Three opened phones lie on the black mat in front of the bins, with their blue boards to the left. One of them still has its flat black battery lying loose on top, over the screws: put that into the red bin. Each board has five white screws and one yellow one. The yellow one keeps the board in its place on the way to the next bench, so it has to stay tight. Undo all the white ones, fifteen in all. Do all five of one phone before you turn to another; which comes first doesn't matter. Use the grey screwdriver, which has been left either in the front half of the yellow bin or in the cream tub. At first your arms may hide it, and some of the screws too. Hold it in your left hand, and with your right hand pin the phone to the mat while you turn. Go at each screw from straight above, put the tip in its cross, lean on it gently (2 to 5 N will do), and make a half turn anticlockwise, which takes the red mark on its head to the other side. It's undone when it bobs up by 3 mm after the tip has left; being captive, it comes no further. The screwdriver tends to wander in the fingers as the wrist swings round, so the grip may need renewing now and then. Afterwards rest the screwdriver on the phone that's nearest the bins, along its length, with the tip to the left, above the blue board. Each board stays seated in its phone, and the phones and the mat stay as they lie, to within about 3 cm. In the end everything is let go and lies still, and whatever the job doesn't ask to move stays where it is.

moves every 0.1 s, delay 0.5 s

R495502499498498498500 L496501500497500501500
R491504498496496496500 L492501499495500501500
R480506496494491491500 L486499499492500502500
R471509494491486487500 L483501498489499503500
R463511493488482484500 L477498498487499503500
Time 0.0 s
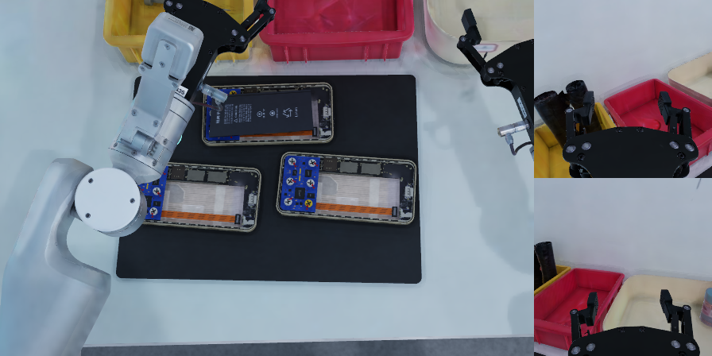C570 R547669352473492596596497527071e580677209 L481663361545490589588521458070e416676230

R458512492487479482500 L474498498484499504500
R456511492488477482500 L467497498481498505500
R457512492489476483500 L465496498480498505500
R460513494489476484500 L463496499480497506500
R462512495490477485500 L463496499479497506500
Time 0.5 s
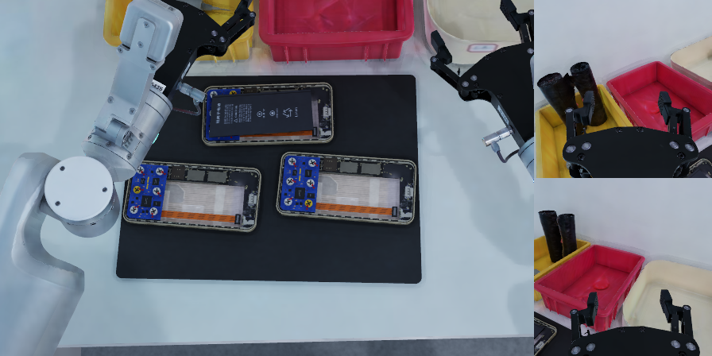C570 R537675350458511590589488543071e585674214 L475666360544507589588517455070e412674230

R461511496491476486500 L463496499479497505500
R458513494490474487500 L462496500480496506500
R458513495489473488500 L466497500481496506500
R458512495490473488500 L471497501483496505500e454425520
R465511498492477490500 L466502499484496507500e462427515
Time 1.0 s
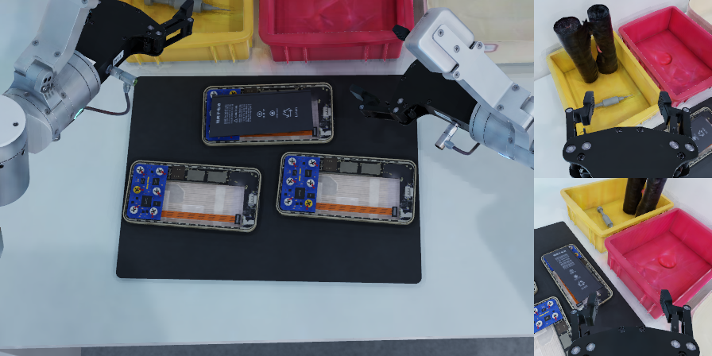C570 R512685344432550554553482583071e591664238 L456669358538550578588506453070e402664239

R470509498493481493500 L465501500486495508500e475437512
R481507500495488495500 L474498502492496506500
R488503501497493497500 L488498501495499503500
R496502502499497499500e493487509 L493500501
Re501491505 L496499501
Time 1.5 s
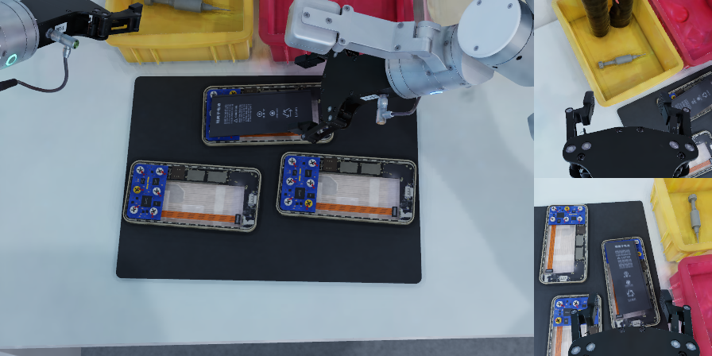C570 R490693339429570507504494600071e580650264 L443669357530575558590498456070e392644250

R504502502
R502500501
hold
hold
hold
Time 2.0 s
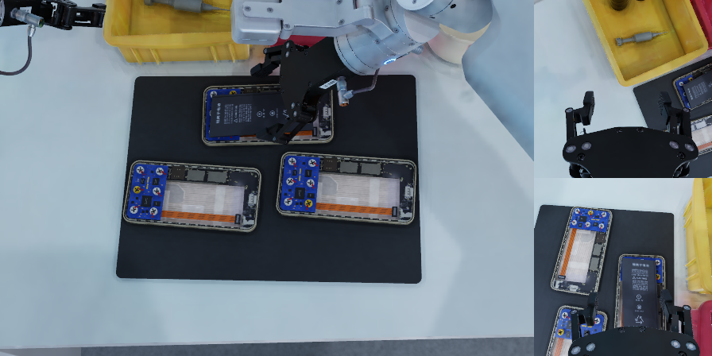C570 R484695338431572494491500600071e568642273 L436669358524582552591499459070e386629254

R497506502
R493512505
R489523507
R486529509
R490528506
R494524503e479494503
R499516502e488495502
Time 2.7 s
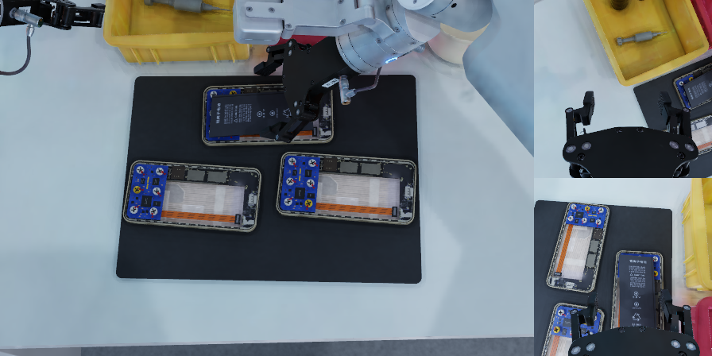C570 R484697339432573494491500600071e567641274 L436669358524582552591499459070e386629254

R503512501
R500504500500500499473
R499502499500500499473
R499500500500500500483
R499500500500500500490
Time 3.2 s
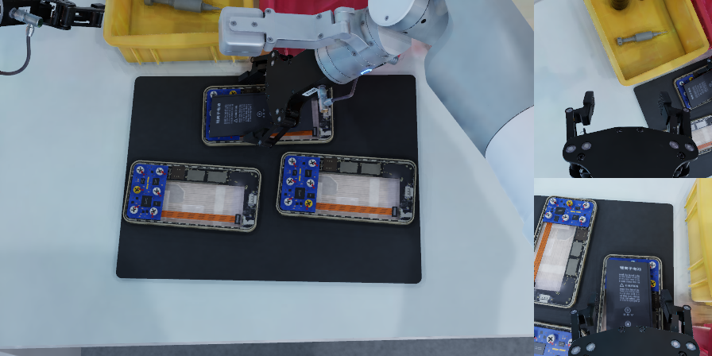C570 R479709342431572494491500600071e556640275 L436669358524582552591499459070e386629254

R500500499500500500490
R500500499500500500490
hold
hold
hold
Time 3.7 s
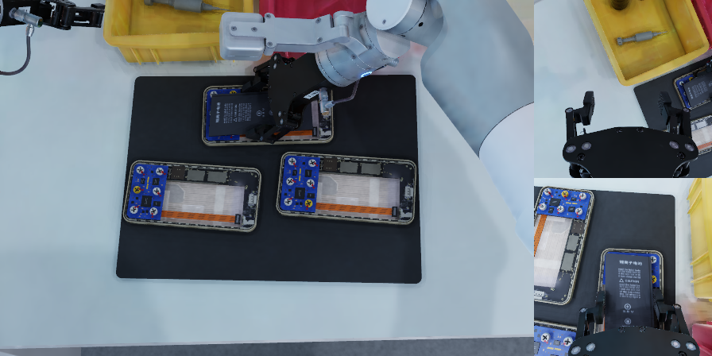C570 R479711343432573494491500600054e554640275 L436669358524582552591499459070e386629254

hold
R500495500
R500491500
R499479500
R499470501 Le495487498
R501464502500503500490 Le494484498
R503464501499506498490 L497500500
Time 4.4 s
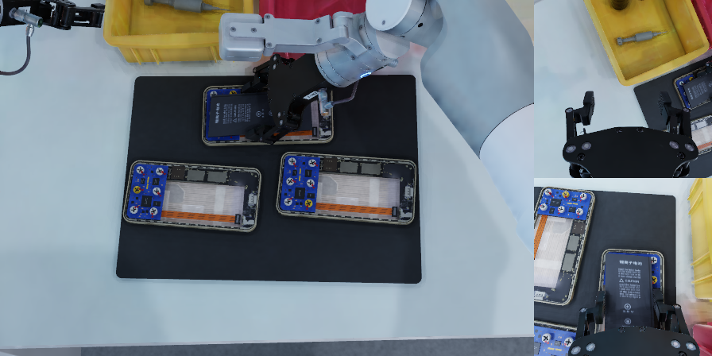C570 R479710342432573494492500600054e555640275 L436669358524582552591499459070e386629254

R508469500499513496490e532492500
R511473501499521494490e533497497
R519483499498527491490 Le496484499
R517486498498532493490 Le495482499
R517490507499534495490 L498501503500496501500
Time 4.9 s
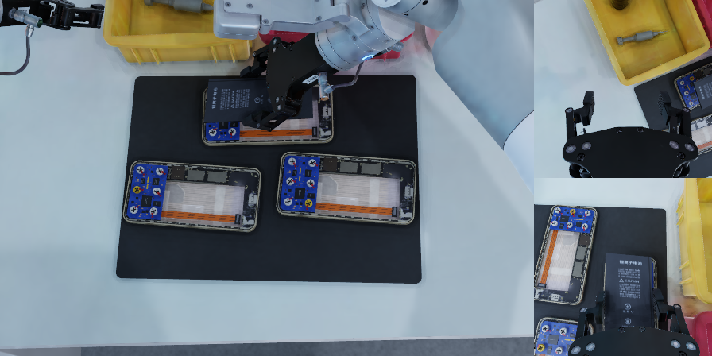C570 R480699342433574496496502600054e562639276 L436669358523582552591500459070e385625254

R516492516499534497490 L502504506499492499500
R513494528500532500490 L508512511496485497470
R524497545502536497490e486495506 L509516516495478497470e516499522
R528499560503541498490e469501505 L514521522496472496480e524500529
R527500569504543500490e457500507 L511522526496466497495
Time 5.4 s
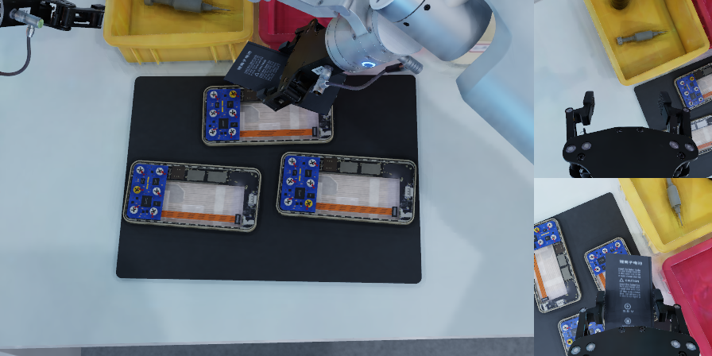C570 R490689346450583524546502589054e574641272 L436669358523582553592500461070e385623254

R523511565504538502490e458495507 L515525526496463495500
R515521550503528504490 L514527526498462496500
R509531532502516502490 L513527526500463497500
R505538520501508501490 L512526525502464497500
R502538510500503500490 L508525521503471499500
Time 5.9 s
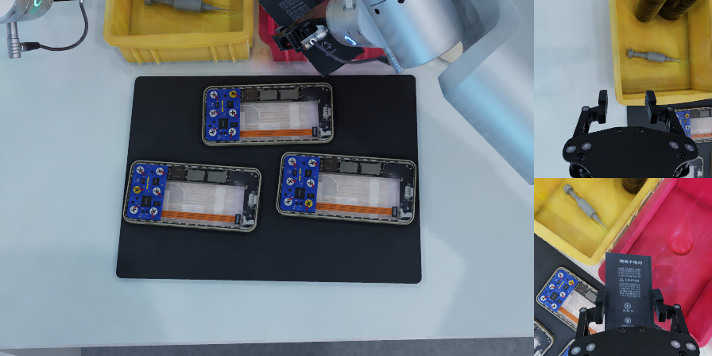C570 R498686364471581550585498553054e568644272 L440675367506584554600494499041e395626264

R502534504 L505525516502477500500
R500524502 L499521511502484501500
R501517500 L497516508502491501500
R499509500 L493508505502495502500
R499505500 L493501503501498502500
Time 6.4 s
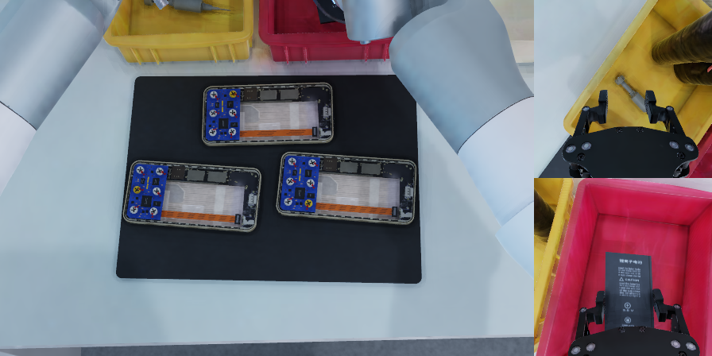C570 R505700384488577562598501518054e552641275 L448689380479584549578485560041e421633278

R498502500500500500518 L493495505
R499500501500500500518 L493492505
R498498501501500500513 L494490505502499502500
R499498501 L494490505502499502500
L494490505502499502500
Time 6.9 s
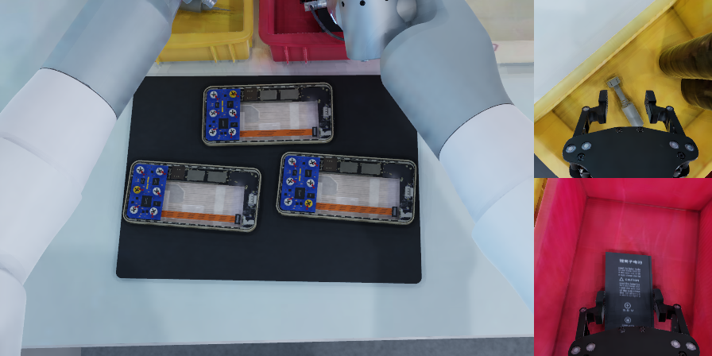C570 R506710385489578562598500518054e547640275 L451701383471585545566484574041e437635281

L494490505502498502500
L495492503
L498496502
L499498501
Le497496501
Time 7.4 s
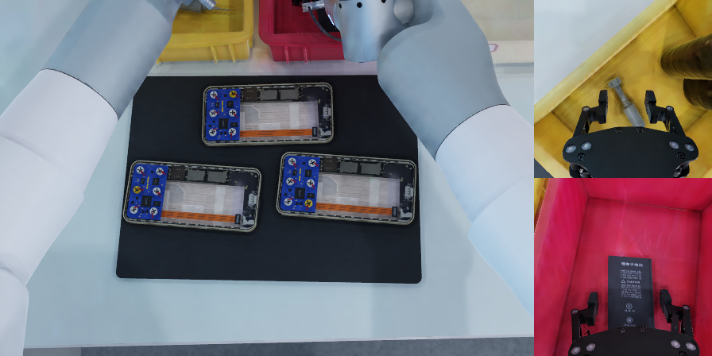C570 R505711385489578562598500517070e546640275 L451702383471584545566484573041e437635281

hold
L498498501
hold
hold
hold
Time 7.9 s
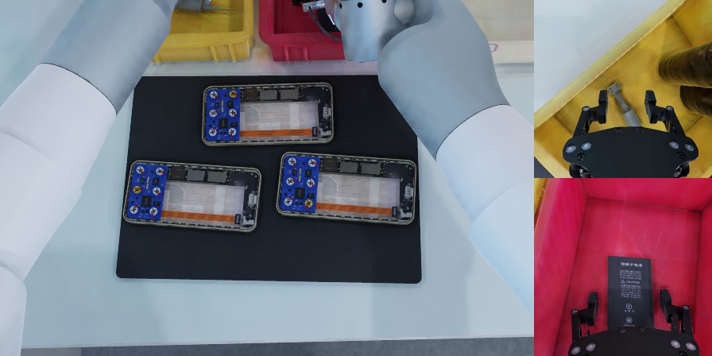C570 R505711385489578562598500517070e546640275 L450700384469584545565484574041e437634282

hold
hold
hold
hold
R500496500 L500503500
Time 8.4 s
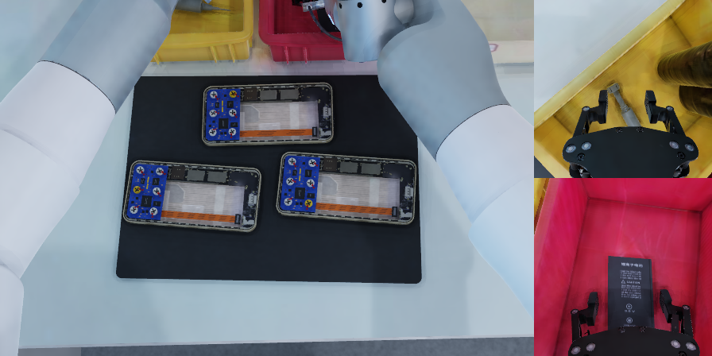C570 R505710385489577562598500518070e546640275 L449700384469583546565484574041e437633282

R500491500 L500507500
R500480499 L500516499
R502471498 L500524499500501500500
R505460491501496502500 L500524498
R507453484501493503500 L499521498
R511459474504488506476 L500514499
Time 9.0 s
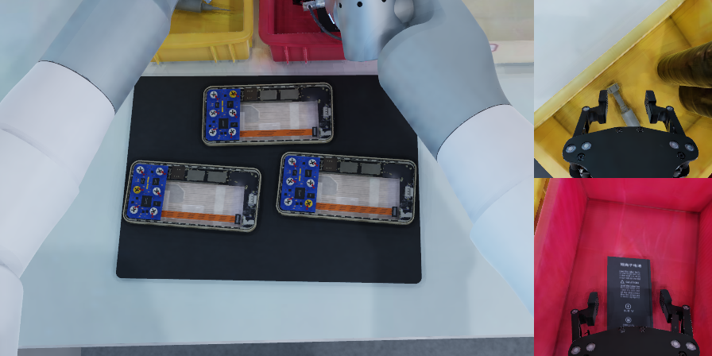C570 R506709385489577562598500517070e549641274 L449701384469583546565483574041e437633282

R511466465506483508476e570511482 L500509498
R517479453507478508484e581505473 L500505498499500500485
R517482448510474508500 L501503498499500500485
R518486444511475508500 L501503499499500500475
R519487444511476508500 L502503499500501500482
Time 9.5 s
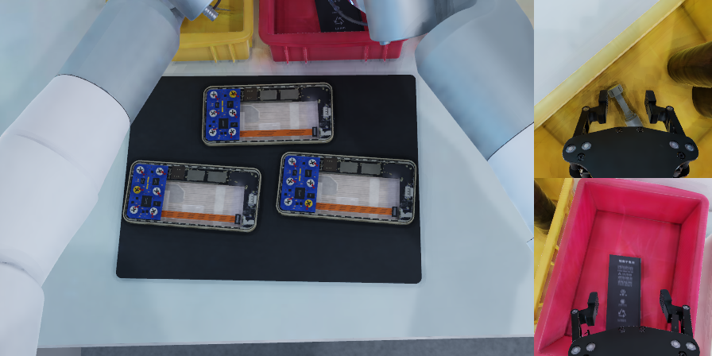C570 R508692380483576562597502525066e563644272 L449709385470583547565483574041e440636281

R518487442513475510500 L502502499500501500478
R520487442514476511500 L500502499500500500483
R517492451511481508500 L499502499499500500484
R514495463509486506500 L499502499499500500484
R507497476506491504500 L499502499
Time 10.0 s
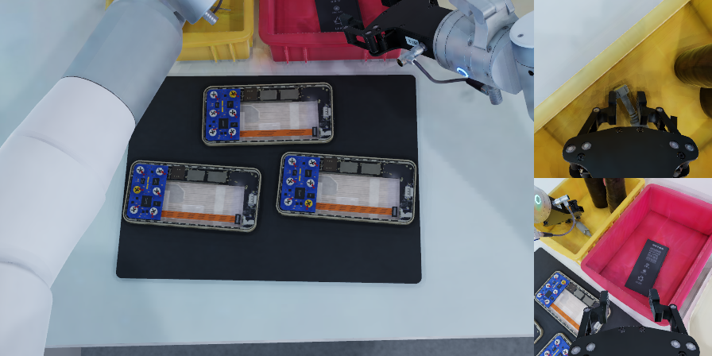C570 R513679355444559558576509564046e599644255 L449711384469583546565483574019e442636281

R506500486503496502500 L500502499
R502499493 L500502499
L500502499
L499502499
L499502499
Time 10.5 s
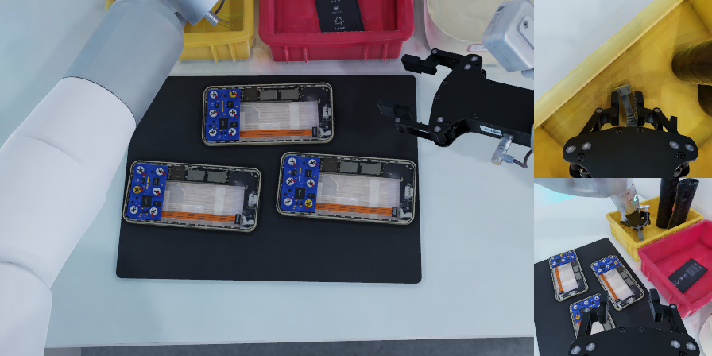C570 R520672331418536544548501588046e617637236 L450711384470583546566483573016e442636281

L500502499
L500502499
L500501499
L500501499
L500502499
L500502499
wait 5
R499500501499500502500 L500497499
R498500501498500503500 L500492499
R497500502498500503500 L500477499
R497500502498500504500 L502462499
R495500503496501508500 L503451499500504501490
R493500503493501510500 L505448497499508503490
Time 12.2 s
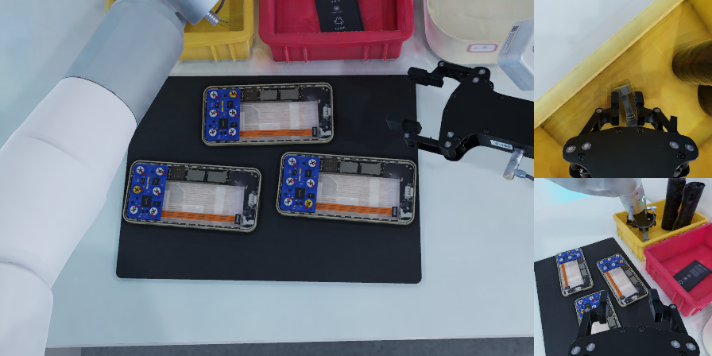C570 R520672328416533543545500589046e619637233 L450711384470584546566483574016e440636281

R492501503493501511500 L507456495495516506490
R492500505493501511500 L509466493492523509490
R491502504492500513500 L510478489489532513490
R489500505491500515500 L512486487486539516490
R489502506490500515500 L512489486486542516490
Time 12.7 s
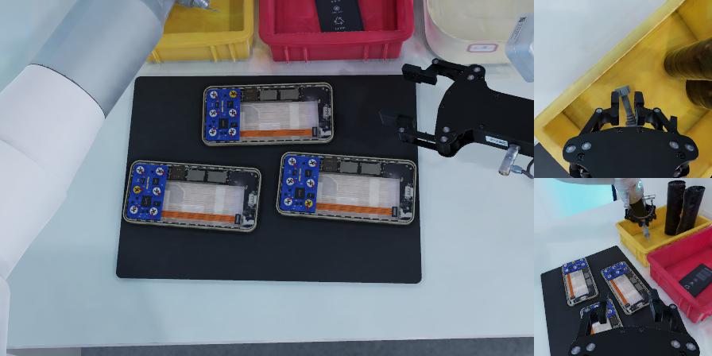C570 R518671329413527541545511589046e617639235 L449695381469584545569488571016e432632282

R489501506491500514500 L512489486486543516490
R490501506490499515500 L509490486487542516490
R489501506490497516500 L511490486487543515490
R488502507489497516500 L511490485488543515490e502430502
R488501507489498516500 L505487483487548519490e510421499
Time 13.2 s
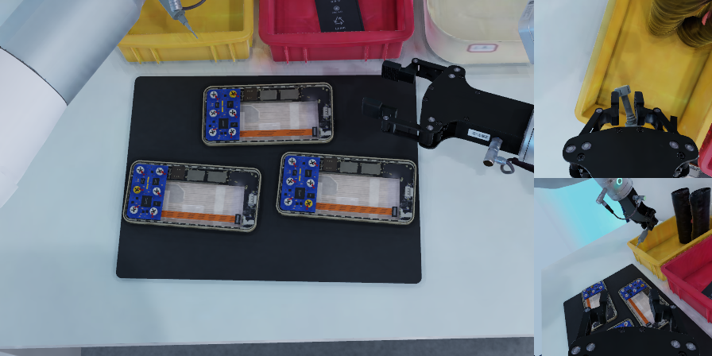C570 R514671331409512539540532586046e612645237 L454686375475587542596516524016e426624282

R489501506491498514500 L503489479485554521490e518420495
R490502506492497511500 L502490473483560523490e522422491
R490501506492497511500 L499489467481568527490e520427488
R490499506492497511500 L494490460479574531490e517436486
R490499505494497508500 L490491455479576533490e510447485
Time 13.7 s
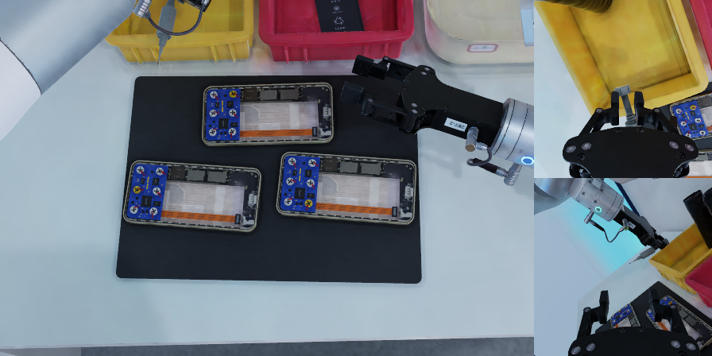C570 R508670334407491535524556579046e603653242 L462683369484590540582535454016e423610283

R491498506496498506500 L487491455481574533490e504460486
R491498505496498506500 L489491463486566528490e497474488
R490499504496498506500 L499491476491554518490
R491498504498499503500 L508492482493547511490
R492498503 L510491484494546510490e487501496
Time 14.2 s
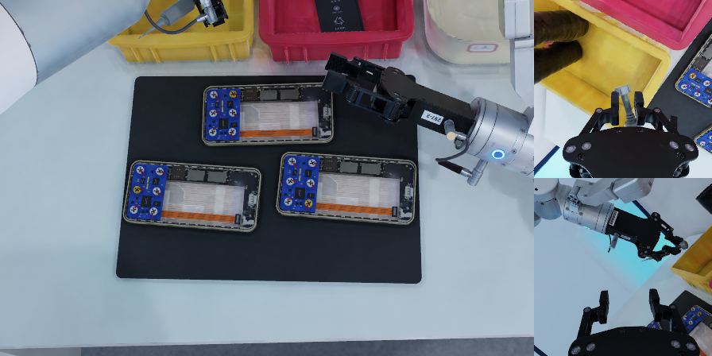C570 R502670336408475531505570571046e593659246 L472680362497593537507537408016e428589280

R493498503 L511491485495546509490e482507498
R492498502 L515493484495546506490
R493498502 L515493483496547506490
R494498501 L513492484497547506490
R494498502 L512492485498545505490e486510499
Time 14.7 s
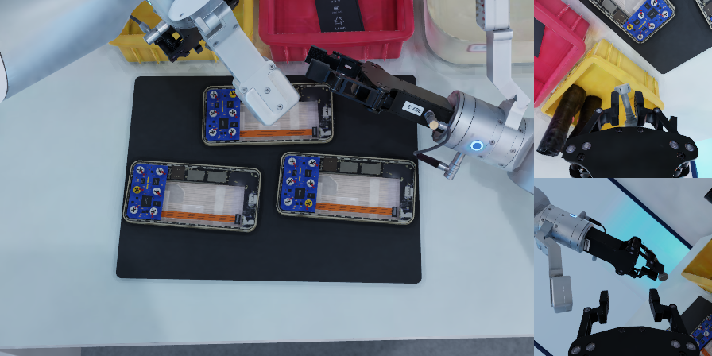C570 R499669338410470530498573568046e587660250 L471677349495596526418511444016e427579276

R494498502 L512493485499542504490e484516501
R496499501 L514495485498537502490
R498500500 L512495486498533503490
R498500501 L510496491499521501490
R498500501 L507497494500513500490
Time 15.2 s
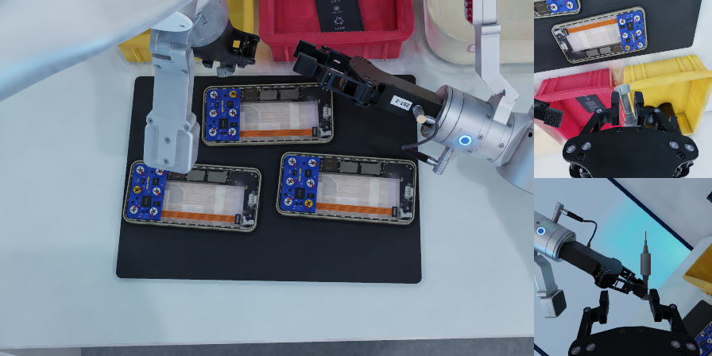C570 R496668339410470530498573568046e586660251 L476674340501598520404495529016e422581275

R498500500e496503498 L503497498500506500490
Re497503498 L502497500e503493499
L501498501
L500498501
L501498501
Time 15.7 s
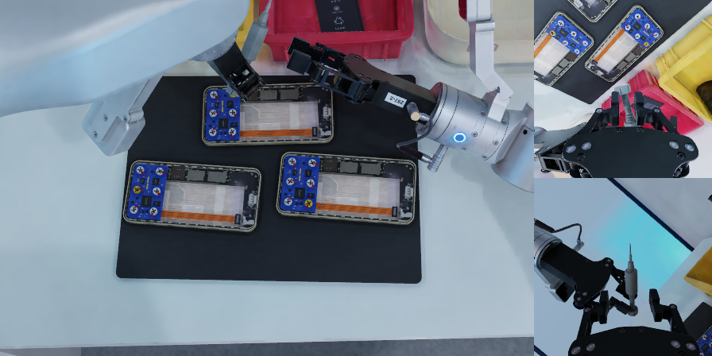C570 R494668340410470530498573568046e585660251 L480672334506599516436492576016e417587276

L501498501
L501498501
hold
hold
hold
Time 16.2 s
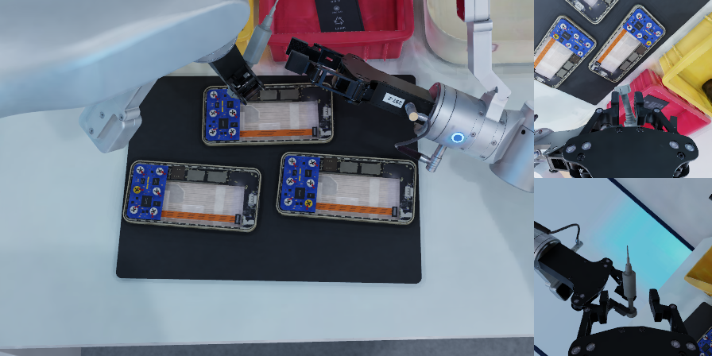C570 R494668340410470530498574568046e584661251 L481672334506599515438492578016e417586276

hold
R495499502501500500490
R489497503502501500491
R481493506503501500494
R475491507
R481492505
R489495503
R496499502501501499463
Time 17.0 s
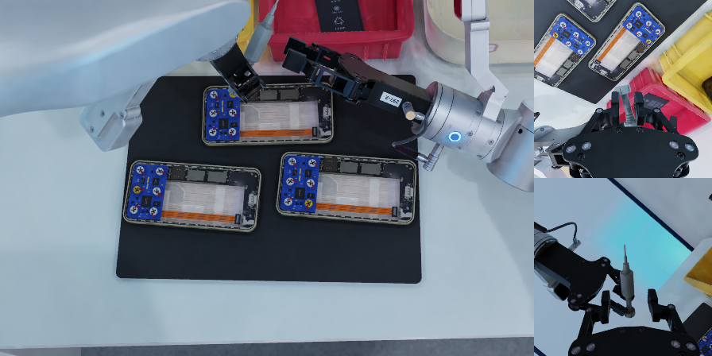C570 R493668340410470530499573568041e583661251 L481672334507599515438492578016e417585276

R498499500501500499463
R500499499500500500477
R501500500500500500486
R501500500500500500486
R501500500500500500486
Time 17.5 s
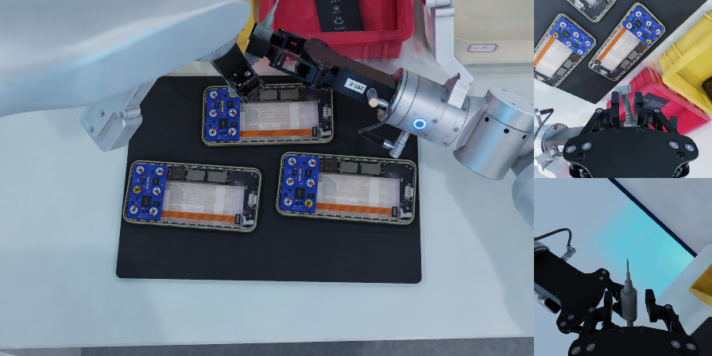C570 R485665343410469530499572570031e578661254 L481672334507599515438492578016e417585276

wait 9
L499499500500500500519
L499498500500500500518
L499491498500500500515e505482494
L501485496e507475491
R501498497494500500490 L500474494502498496512
R503497496487500500490 L501468489503496491512
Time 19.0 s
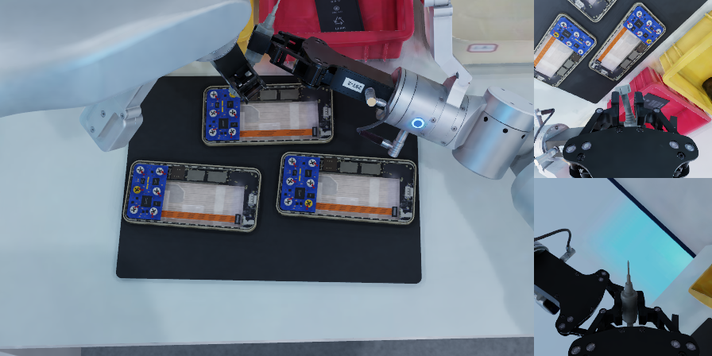C570 R484665343410470531500571570015e579661254 L481672334507599515438492578017e417585275

R507495492477501500490 L501466486504493485508
R510493489470502500490 L505467484505491480500e466483464
R512489483463503503490 L504470482505490476500e459493460
R513488484460505504490 L502472480505489474500
R508491485476503502490 L501486486502494484500
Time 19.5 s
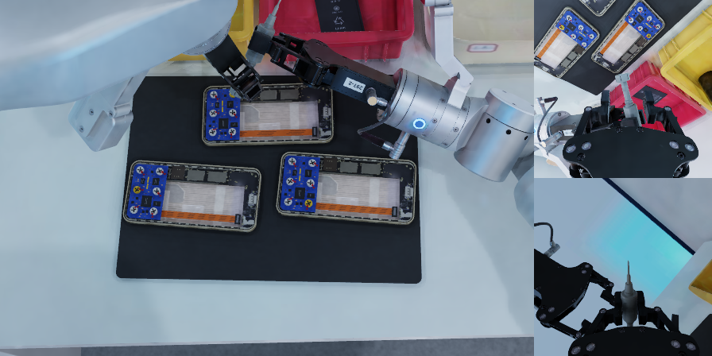C570 R485665343410472533500576565015e581662252 L481664332511598517436494576039e415578271

R509490487477505504490e503510475 L504486486500495483500
R512492488464510506490e497515470 L508477483501492474500
R513487484462513508490 L509482485501492476500
R512485483464514509490 L511491489500495483500
R510486485470513509490e445530469 L511501495499498490500
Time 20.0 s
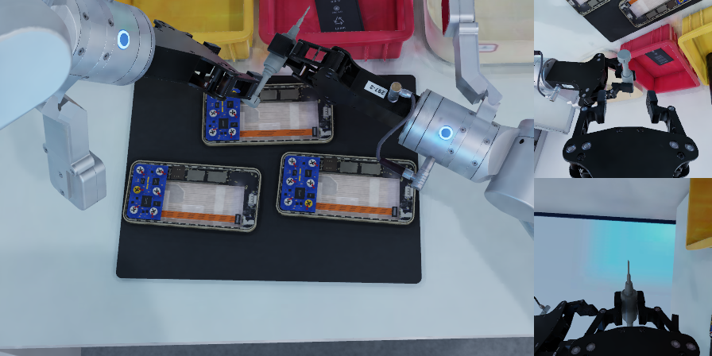C570 R490661337413495550498600506016e590666237 L482648324544585529425517564044e393578253

R510486489475513510490e454520481 L511507499499499495500
R508491494484510507490 L509508500
R503492496491506504490 L506506499e501505506
R502498498496502501490e483504497 L503503499e500505504
R500497500e486503497 L502501499
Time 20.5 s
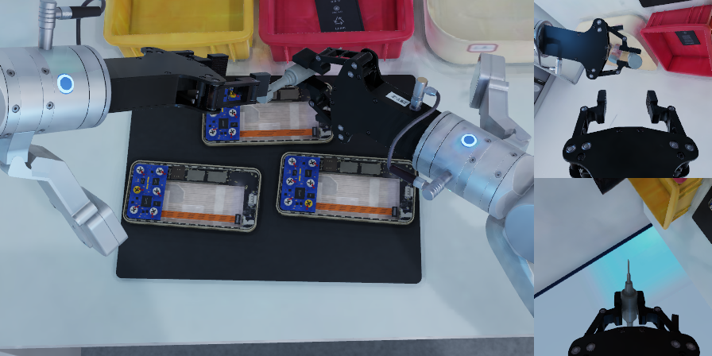C570 R496658330425522563479582446016e581674225 L486641320566565536428542556044e383586244

hold
hold
hold
L504503501500500499494
L507506503501500499494
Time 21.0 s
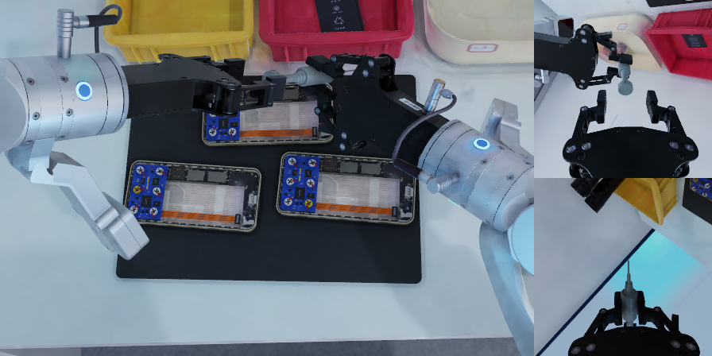C570 R498656329430528565468570436016e569679221 L488643320567565536429543555044e383588246

L511511504500500500495
L514514506500499500500
L511512505
L507509502
L504504501500500500461
L502502500500501500461
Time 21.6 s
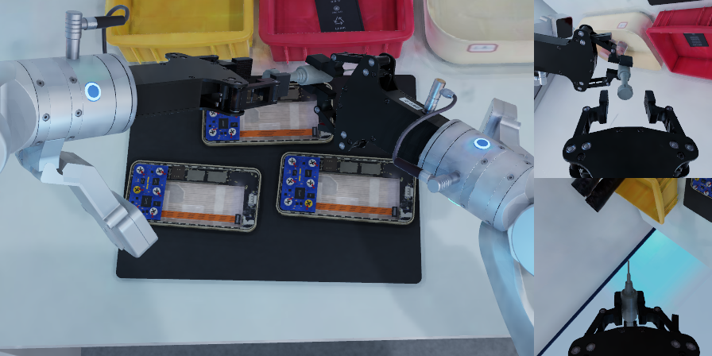C570 R499656329430528566468570436016e568679221 L491645322567564537429543555039e384588248

L501501500500501500475
L500501499499500501485
L500501499499500501485
L500500500500500500485
hold
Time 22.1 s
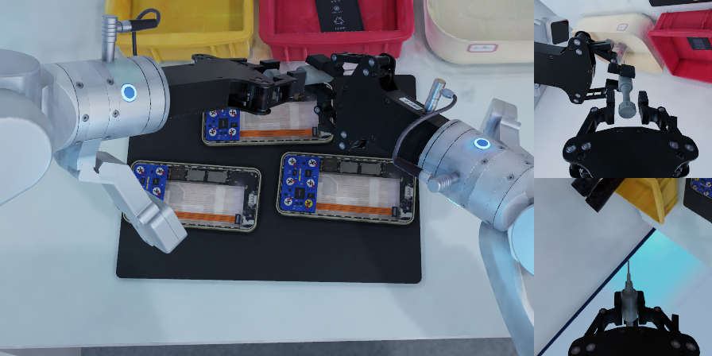C570 R499656329430528566468570436016e568679221 L494648323567564538428543555020e387587252

hold
hold
hold
hold
hold
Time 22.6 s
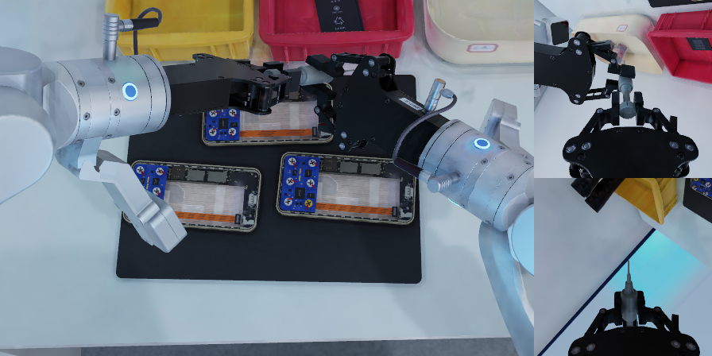C570 R499656329430528566468570436016e568679221 L494648323567564538428543555015e387587252

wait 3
R501499499500500500531
R502499498500500500531
R509498492500500500525e486504489
R514497487500499499507e485504484
R518500486505496495518
R520505486511493489518 L500501500
R518518489518487480511 L501502500500501502490
R514525493523482475500e527494500 L501504500500502504490
R512532497526480472500e524492505 L501508501500503507490
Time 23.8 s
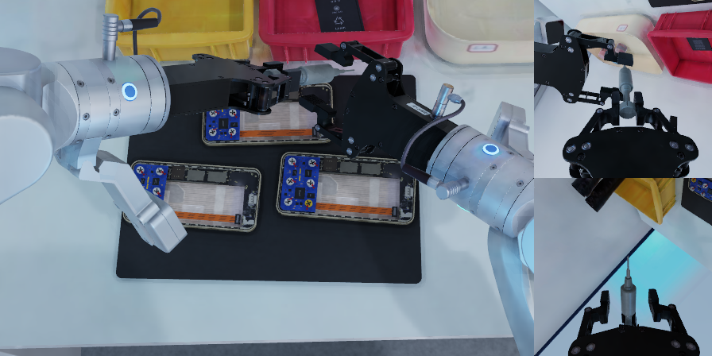C570 R501655326430528565469571436045e567679219 L494648323567564538428543555015e387587252

R510532499528479473500 L501511502499504510490
R509534499529476474500 L502518503498508516490
R509535499529475474500 L503522504498510520490
R509535499529475476500 L504524505497511522490
R507533498529474478500 L504526505496512523490
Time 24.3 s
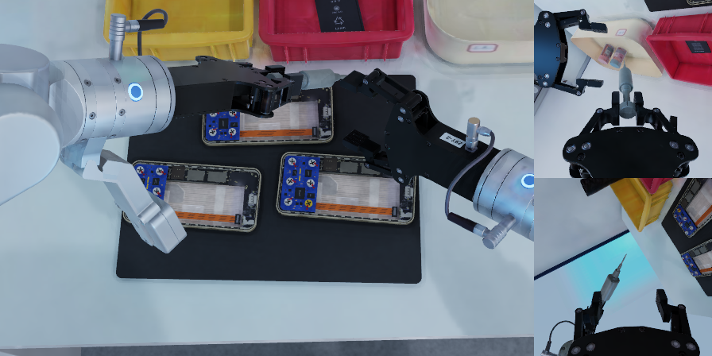C570 R508663320425533556515593465062e578677216 L495651323564568536427539556015e391585255

R508534497530472479500e554461523 L505528506495514522490
R509537496534467477500e563448529 L505530505494514522490e553500530
R513545494538463475500e553447531 L504530505493513521490
R514548491540460475500e536456529 L505529504492513520490
R515548491534465478500e519470523 L505526504493511516490
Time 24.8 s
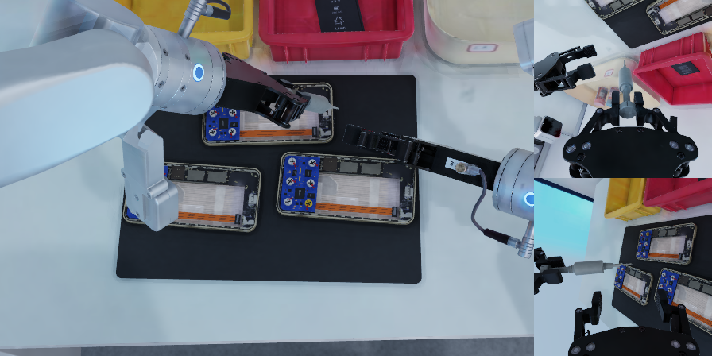C570 R512677320421542544556579525062e589671220 L496661324544587523428519567015e404579264

R512542495526473484500 L506523503495509512490e546507511
R506531499516483492500 L503519503496506508490e535502505
R504524500508491496500 L499514504498504506490
R501516500504496498500 L499509503499501503490
R500510500 L500507500
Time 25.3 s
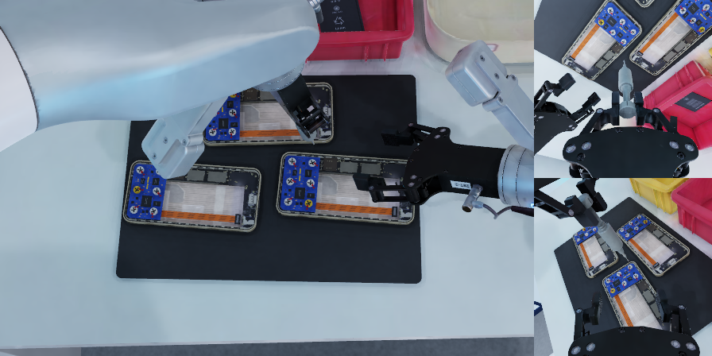C570 R514693319417549528544525586062e607656230 L497677325511599505444502583015e430580277

R500505501 L500503500
R500503500
hold
hold
hold
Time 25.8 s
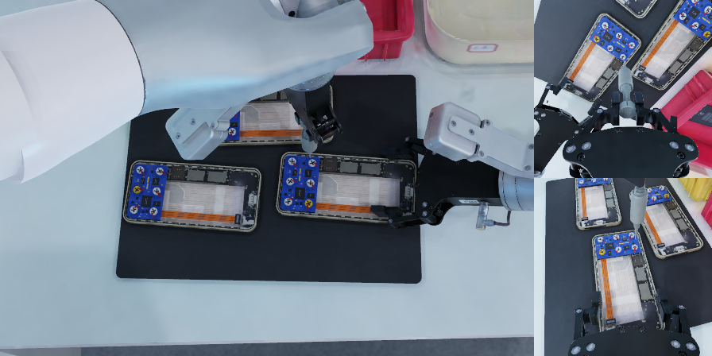C570 R517706318418554520524500597062e607653235 L498684326500600500451500587015e444583280

hold
R500506500 L501504500
R500510499 L502507499
R501511499 L501505498
R501508500 L500502499
R501506500
R500505500
R500503500
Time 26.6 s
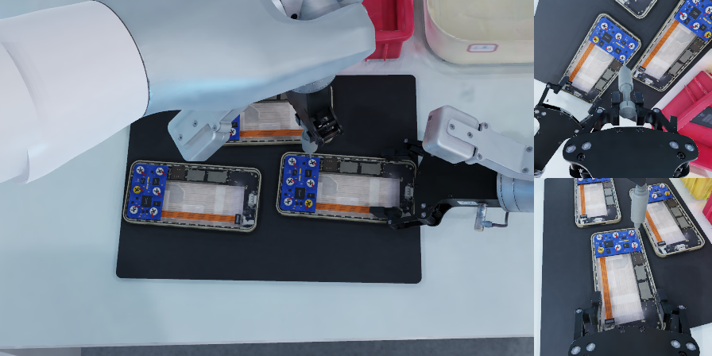C570 R517709318418554520524499597062e607654235 L499686326500600500451500587015e444584281

R500501499
R500502499
R500502499
hold
hold
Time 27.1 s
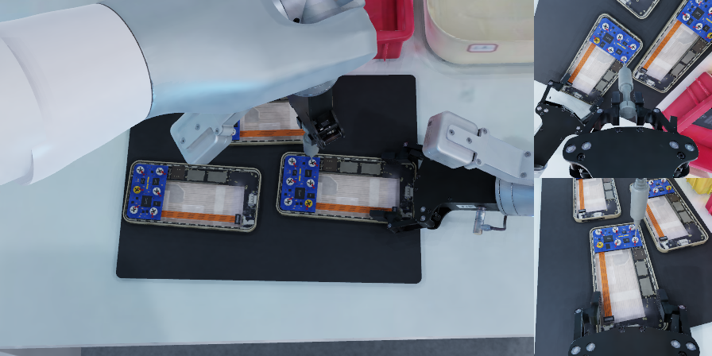C570 R517710318418554520523499597063e606654235 L499687326500600500451500587015e444585281

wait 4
R500502500 L500502500
R500503500 L500503500
R500503500 L500504500
R500504500 L500504500
R500504500 L500504500
R500504500 L500504500
R500504500 L499503500500493500490
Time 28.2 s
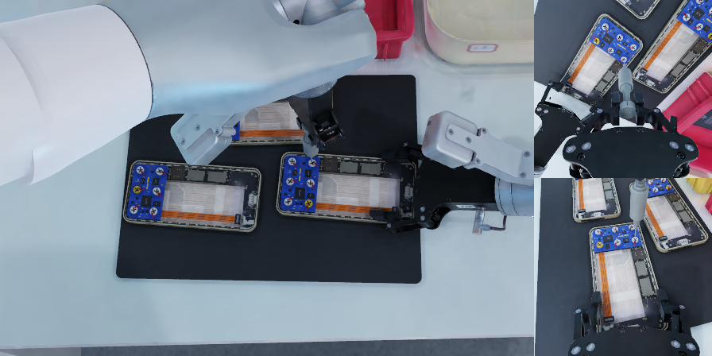C570 R517710318418554520524499597063e606654235 L499687326500600500451500587015e444585281

R500504500 L498503499500486500490
R500504500 L498503499500483500490
R500504500 L498503499500481500490
R500504500 L498503499500481501490
R500504500 L498503499500481501490e502499500
